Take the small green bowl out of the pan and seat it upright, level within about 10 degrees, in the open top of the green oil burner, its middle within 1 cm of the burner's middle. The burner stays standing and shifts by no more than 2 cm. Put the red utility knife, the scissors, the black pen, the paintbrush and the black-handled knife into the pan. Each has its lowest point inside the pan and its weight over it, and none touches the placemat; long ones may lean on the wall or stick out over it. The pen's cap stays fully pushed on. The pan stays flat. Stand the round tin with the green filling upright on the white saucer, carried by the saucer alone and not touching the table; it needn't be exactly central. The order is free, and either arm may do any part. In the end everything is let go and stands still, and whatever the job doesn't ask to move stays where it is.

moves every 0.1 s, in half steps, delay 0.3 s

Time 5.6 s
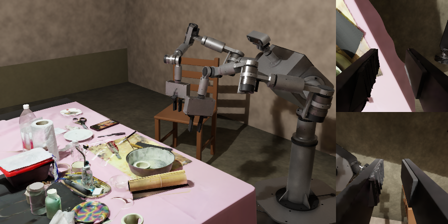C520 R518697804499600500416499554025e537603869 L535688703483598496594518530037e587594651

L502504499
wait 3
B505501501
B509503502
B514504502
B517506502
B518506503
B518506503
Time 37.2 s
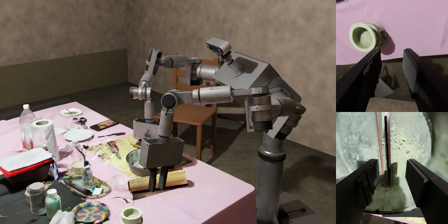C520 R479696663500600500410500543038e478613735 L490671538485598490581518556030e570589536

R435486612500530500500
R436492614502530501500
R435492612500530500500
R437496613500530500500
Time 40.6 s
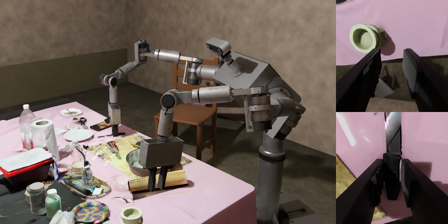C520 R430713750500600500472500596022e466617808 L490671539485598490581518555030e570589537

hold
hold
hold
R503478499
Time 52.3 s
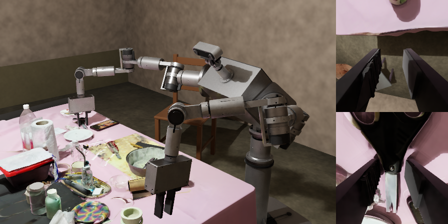C520 R378713786499600500591501541035e448629799 L496671502487598488573518566030e575589512

hold
R500480500
R501460498
R509440484497492501490
R517428473497486501490
R536442445495472502490
R558458422494456499490
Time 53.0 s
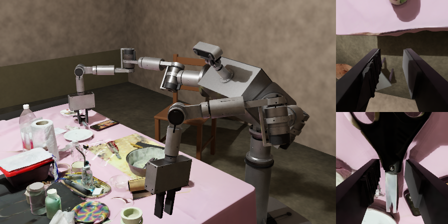C520 R380705786500600501590499544035e449631800 L496671502487598488573518566030e575589512

R569470415495452497490
R574476413495450497490
R577480413495448497490
R579480409496446495490
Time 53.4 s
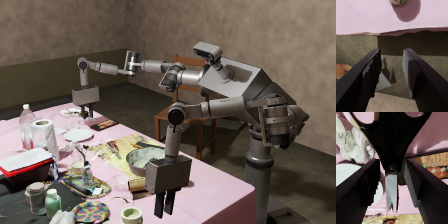C520 R392695771502600498574500567035e451636802 L496671502487598488573518566030e575588512

R578482411498448496490
R580482412498448495490
R581484410498446495490
R581488413500446496490
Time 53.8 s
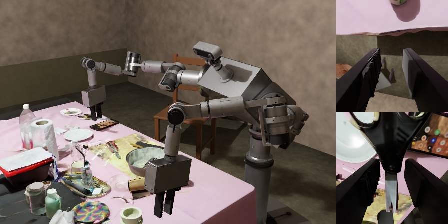C520 R409690751506600496541501591035e451635802 L496671502487598488573518566030e575589512

R581488413501448494490
R579488413501448494490
R579490413501446494490
R580492412503446495490
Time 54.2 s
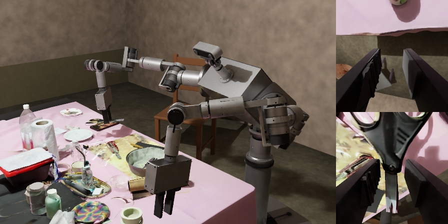C520 R427687731511599499502501600035e446625795 L495671502487598488573518566030e575589512

R581494413505446496490
R581496413505446496490
R581496410505446496490
R580498412506446494490
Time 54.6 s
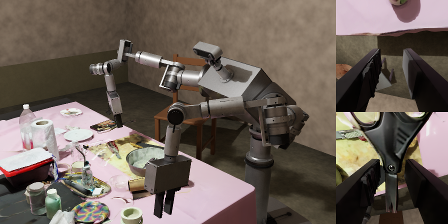C520 R447685710515599506457501590035e438611774 L495671502487598488573518566030e575589512

R580500412505446496490
R582502411505446496490
R583504409506446497490
R581506410506446497490
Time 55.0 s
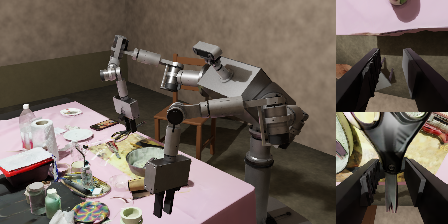C520 R462684693514598515428500569035e437604749 L495671502487598488573518566030e575589512

R581506413505446498490
R578506415505450498490
R560506435505462498490
R544506454503474499490
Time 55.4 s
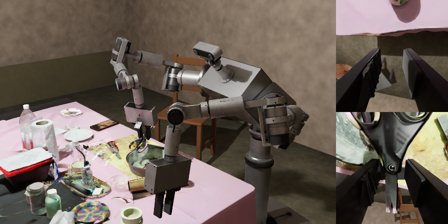C520 R479685673509597523406500534035e443602720 L495671502487598488573518566030e575589512

R523502476500486500490
R506500497
R500500500
hold
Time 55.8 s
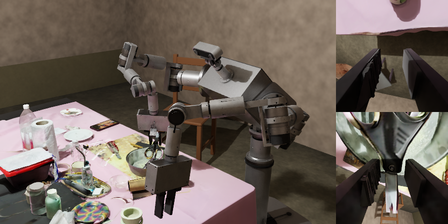C520 R489685661503596527401500513034e451604702 L496671502487598488572518567030e576589511

hold
R505524503
R509550508502502501490
R507560508
R504564505
R502548504
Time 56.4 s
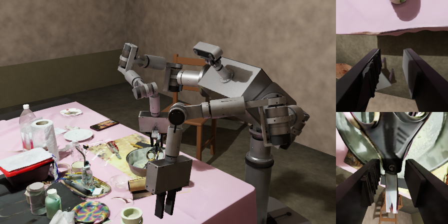C520 R490692662503596527401500514034e451607700 L496671502487598488572518567030e576589511

R501530503
R500514500
hold
hold
